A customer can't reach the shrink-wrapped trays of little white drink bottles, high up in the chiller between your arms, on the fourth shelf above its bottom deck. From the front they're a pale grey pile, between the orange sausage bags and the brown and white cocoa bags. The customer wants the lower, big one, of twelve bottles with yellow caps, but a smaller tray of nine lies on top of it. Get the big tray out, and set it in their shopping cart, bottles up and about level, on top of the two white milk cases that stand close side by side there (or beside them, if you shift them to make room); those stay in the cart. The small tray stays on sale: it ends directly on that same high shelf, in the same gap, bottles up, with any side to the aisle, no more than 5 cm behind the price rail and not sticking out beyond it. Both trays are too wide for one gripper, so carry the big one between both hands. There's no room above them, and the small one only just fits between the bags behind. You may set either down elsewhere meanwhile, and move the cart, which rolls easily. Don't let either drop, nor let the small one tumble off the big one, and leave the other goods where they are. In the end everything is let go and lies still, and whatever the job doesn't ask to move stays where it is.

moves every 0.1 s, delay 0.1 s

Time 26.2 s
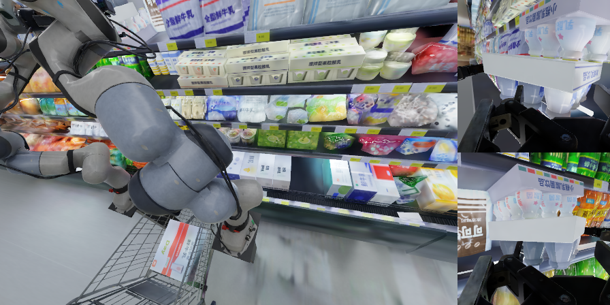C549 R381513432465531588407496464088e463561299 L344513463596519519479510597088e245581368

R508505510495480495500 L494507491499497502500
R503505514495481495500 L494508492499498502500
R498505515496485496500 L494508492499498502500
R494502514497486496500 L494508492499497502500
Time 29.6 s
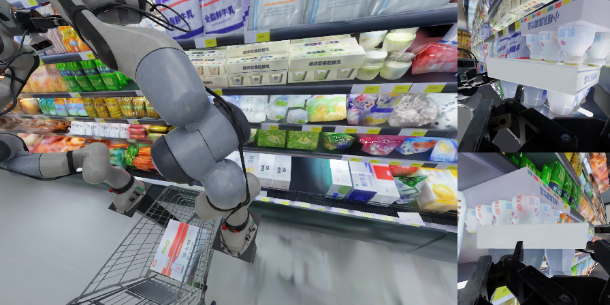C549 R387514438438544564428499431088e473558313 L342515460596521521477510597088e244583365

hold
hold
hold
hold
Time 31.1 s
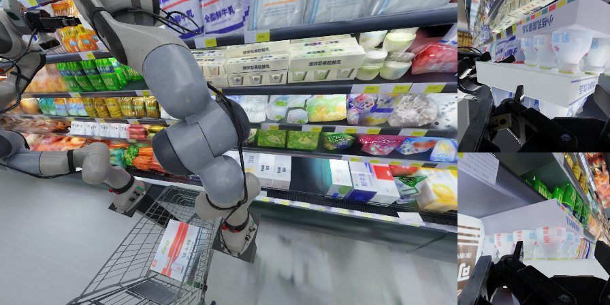C549 R393528449442555560427499432088e472558318 L347518465595523519478513597088e246580369

R484501521495497494500 L513497503502502498500
R482496524497498496500 L512497500502502498500
R482494523 L511496496502502498500
R482493520 L511495493502502497500
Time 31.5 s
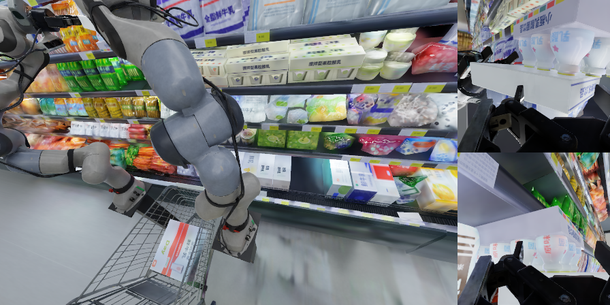C549 R391531452444562556429499430088e469558325 L350518466595523519478513597088e247579370

R482494517 L512495491502502497500
R483494514 L512496490502502497500
R484494512 L513498488501503497500
R485494511500500502500 L513500488501504498500
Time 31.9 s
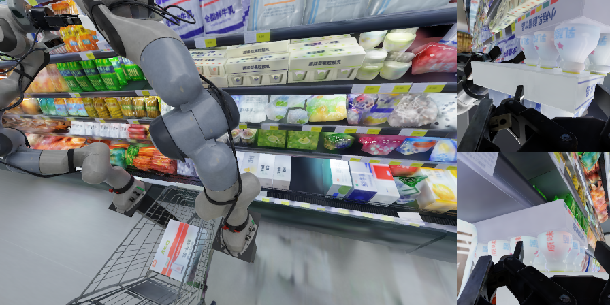C549 R388531455445562555429500429088e467559329 L351517465595523519478512597088e247579370

R485495511 L514502486500505498500
R484495512500501503500 L515502484500506498500
R482496514500501504500 L515502483499506498500
R481496516501501504500 L516501481499507498500
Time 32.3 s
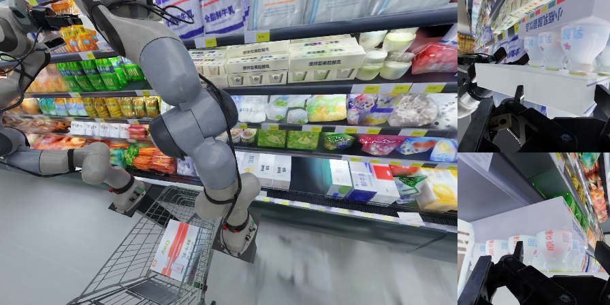C549 R387531456444562555429500429088e466559331 L353517464595524518479511597088e247579370

R480497517501501504500 L517501479499507498500
R480498518501501504500 L518502478499507498500
R480496511501500503500 L514502476499507498500
R479493506501499503500 L512501471499506497500
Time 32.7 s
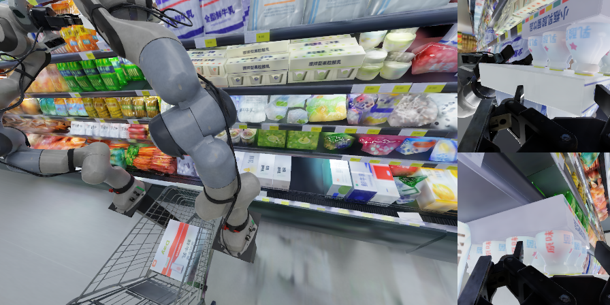C549 R385532458444562555429499429088e465560332 L354517463596524517480511597088e247579370

R479493505501499503500 L512502471499506497500
R477492502501498503500 L511501467499506497500
R477492500501498503500 L510501464499506497500
R477491498501497503500 L509501461499506497500
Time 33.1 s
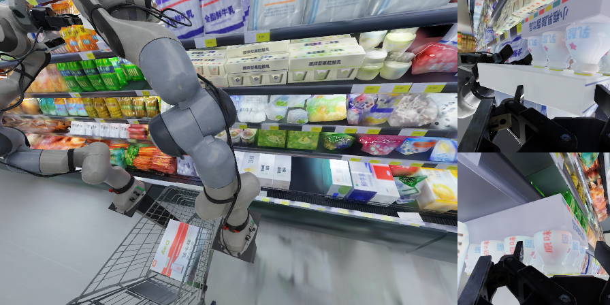C549 R384532457444562555430499429088e465560332 L354517463596524517480511597088e247579370

R478491499501498503500 L510501461499507497500
R479491499501498503500 L509501459499507496500
R480491498501497503500 L509501458499508496500
R480490497501497503500 L509501456498508496500
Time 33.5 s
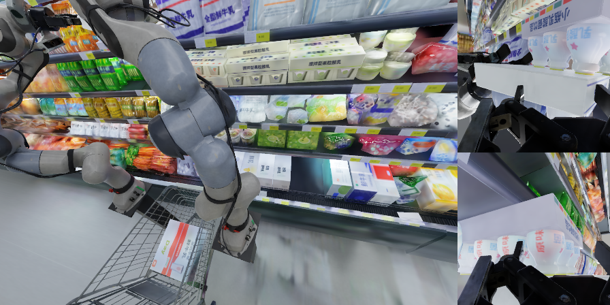C549 R382532455443562554431499428088e465559332 L353517462595524519478511597088e247579368

R481490499502498503500 L510501457499508496500
R482490501502498503500 L511502459499508496500
R483490503502499503500 L511502461499508497500
R485491505502499504500 L512502462499508497500
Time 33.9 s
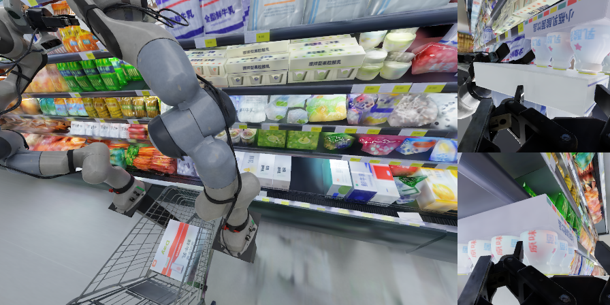C549 R381532454443563553432500427088e465559331 L352517460595523519478512597088e247580367

R486490506502499504500 L513502463499508497500
R486490506502499504500 L513502463499508497500
R486490506502499504500 L513502463499508497500
R486490506502499504500 L513502463499508497500
R486490506502499504500 L513502463499508497500
R484490503502499504500 L511501459499508497500
R482489499502498504500 L510501455499508497500
R479488494502497504500 L508500449499508496500
R477488489503496504500 L506500445500508496500
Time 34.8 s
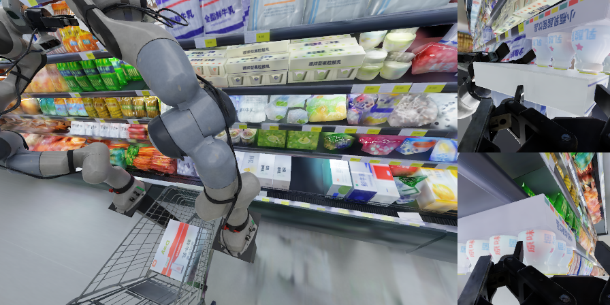C549 R380532453443563553432500426088e465559331 L352517459595523519477512597088e246580366

R475487486503496504500 L505500442500508496500
R473487485503496505500 L506500442500508497500
R473486484504496505500 L506500442500508497500
R472487483504496505500 L507500443500508497500
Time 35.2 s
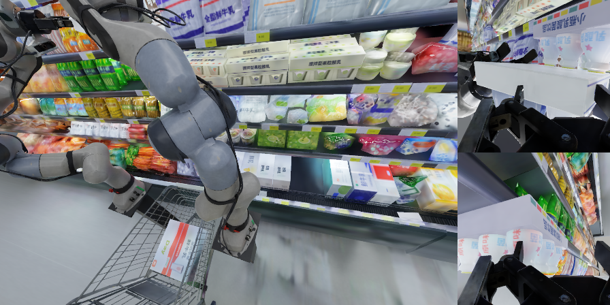C549 R378531448442563551434500425088e466559329 L349516454595522520477512596088e245583362

R472486483504497505500 L507500444501508497500
R471486482505498505500 L506501444502508497500
R470485481505499506500 L505501444502508498500
R469485480505499506500 L504502444502507498500
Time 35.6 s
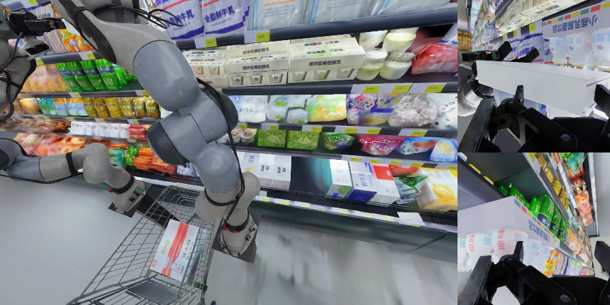C549 R375531442441563550436501423088e467559325 L347515447595522521477511597088e243586359

R469485479505499505500 L503502442502507498500
R469485478506499505500 L503503441502507498500
R469486477506499505500 L503504440502507497500
R469486476505499505500 L502505439502508497500
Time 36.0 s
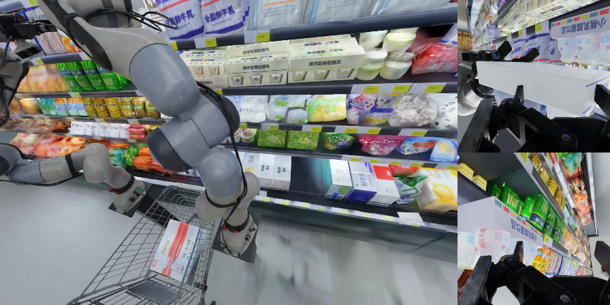C549 R372530435441562551436503423088e468558321 L343514440596521521476510597088e242590354

R470487475505500504500 L503507439502508498500
R471486475504500504500 L503507440502508498500
R471487476505500504500 L503509440502507498500
R471488476505499505500 L503511441502507498500
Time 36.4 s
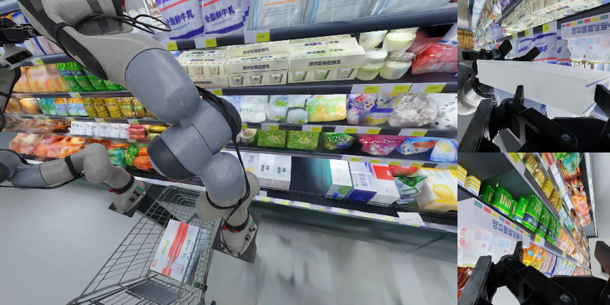C549 R368530427442562553436505423088e469558316 L339514431596519521477509597088e240595350

R471495477505499505500 L503518442502507498500
R472500478504499505500 L502524443502507498500
R474510483504500505500 L504534449501507498500
R476517487504500505500 L506542454501507498500
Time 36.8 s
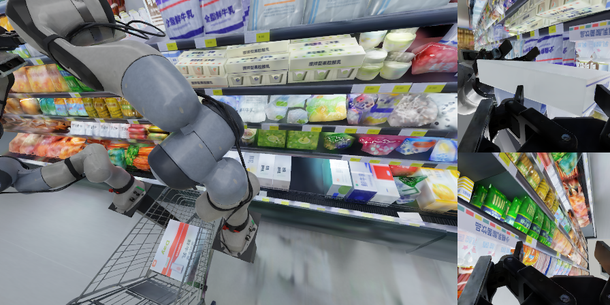C549 R364532419442562553436506423088e471559311 L335516422596518521477507597088e238601345

R479524494504500505500 L509549462501507498500
R482528500504500505500 L511554468501507498500
R483529504503500505500 L513556473501507498500e494549479
R484529507503500506500 L514557476502507498500e497548478
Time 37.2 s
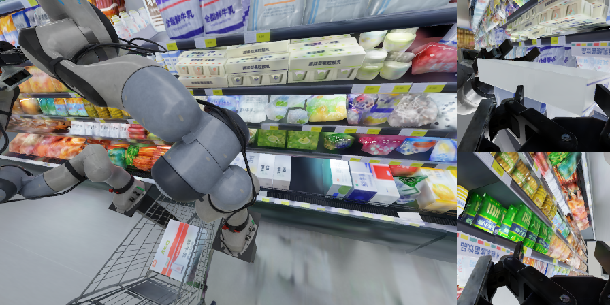C549 R362543415443562554436508423088e474560305 L333527419596518521477509597088e236611340

R485528508503500506500 L514556477503507498500
R485526508503499507500 L514554477503507497500
R485525508503499507500 L514553476503508496500
R485524507503498507500 L514552475503508496500e508548475
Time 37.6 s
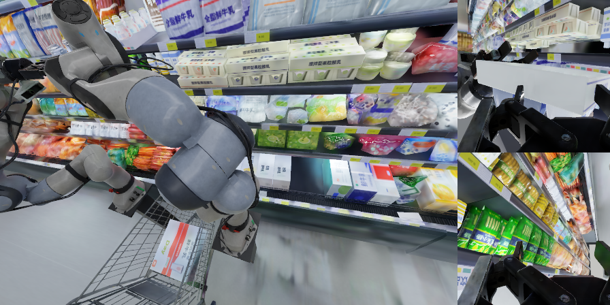C549 R362558416444563554435508424088e476560302 L333542420595520522476509597088e237620334

R485523507503498507500 L514551475504509495500e513548473
R486523506503498507500 L514551475504508495500
R486522506503498507500 L514552475503508496500
R486522506503498507500 L514551475503508497500
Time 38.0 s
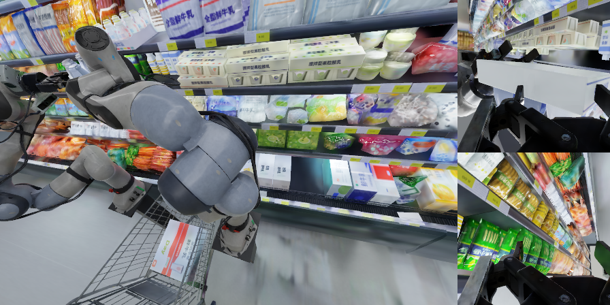C549 R361571417444563554435508424088e477561300 L332556421596519521477509597088e241628327

R486521506504498507500 L515550475504508497500e563523447
R486520507504499506500 L515549476504508496500e569519449
R486519509504499506500 L516547478504507496500
R486518510503499507500 L518546480504507496500
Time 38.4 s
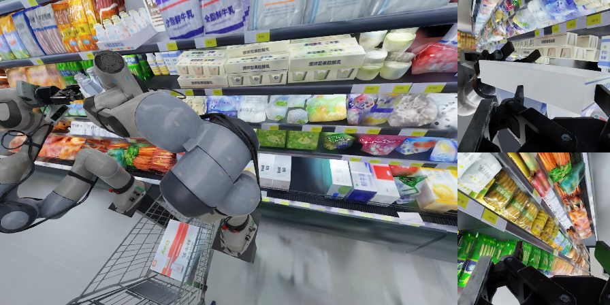C549 R361585418444562554436508424088e478561299 L331571421596519520478509597088e256631314

R486515514503499507500 L520541485504508496500e547515477
R486515518503498506500 L522536489505509495500e535511485
R487510526503498506500 L523529497505509494500
R488507533503498506500 L525523504505509494500
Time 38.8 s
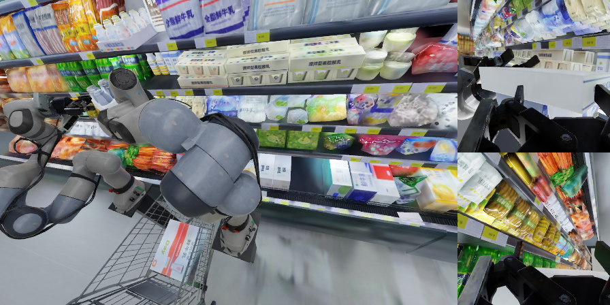C549 R363597419444562555435508425088e478561300 L332585423596520521477509597088e272631305

R488501539503498506500 L526515510504509494500e508474501
R489496544502499506500 L528509515504509494500e506459505
R488490547502499506500 L528504519503509495500
R487485548503499506500 L529502522502508496500
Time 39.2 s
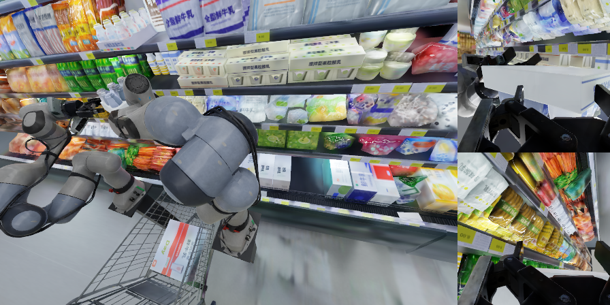C549 R367604426444562555435508424088e478560304 L335591429596518520479508597088e274626305

R486481549503499505500 L529499524502507497500e495445519
R485479549503499505500 L530496524503507497500e490447523
R485478549503499505500 L530493523503507497500
R484478549503499505500 L530492523503508498500
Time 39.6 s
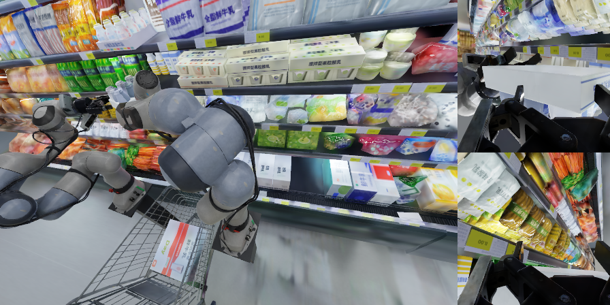C549 R371606436444562555435508425088e476559311 L339595439597517520479509597088e275612309

R484479548503498505500 L530491522503508497500
R484480548503498505500 L530491521503508497500
R482485541501498505500 L529494515501508497500
R480489535499499505500 L527497509499508498500
